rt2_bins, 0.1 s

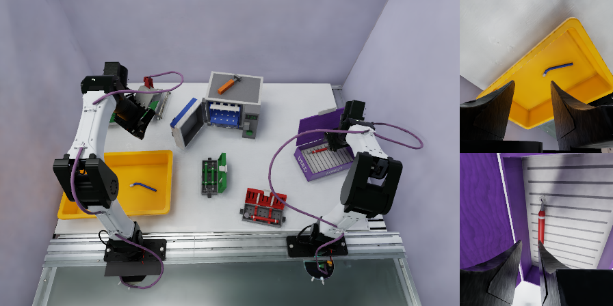R 365 -398 85, 40 -22 -89, -91 -24 -35, 21. L 349 297 206, 24 -19 -95, -64 -77 -1, 50. Camera -168 7 956, 49 -2 -87, -3 -100 1

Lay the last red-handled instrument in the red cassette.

0 128 130 124 128 130 129 189 128 128 128 128 128 128 100
